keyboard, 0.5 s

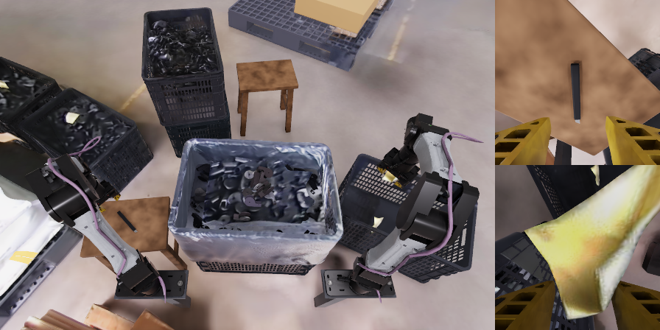R 464 795 445, 8 99 7, 63 1 -77, 45. L -510 952 420, 7 100 -1, 68 -4 73, 45. Camera 1464, 0 85 52, 100 0 0

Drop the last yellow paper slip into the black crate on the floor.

R> d86 f104 w17 i3 l3 x6
